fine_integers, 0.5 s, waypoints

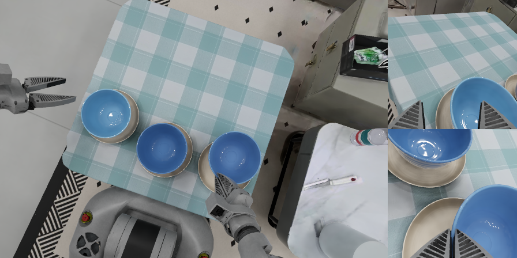R 478 -174 120, 40 33 -85, 91 -27 32, 2. L 582 368 175, 46 -58 -67, -55 -78 30, 71. Camera 526 -60 976, 9 2 -100, 32 -95 1
47821,-17372,11957,-23507,-18884,-8527,250,58201,36790,17467,24194,-6030,8731,7054

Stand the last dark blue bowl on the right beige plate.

45080,-17061,9725,-23498,-18877,-8391,0,58182,36770,17451,24176,-6017,8733,7134
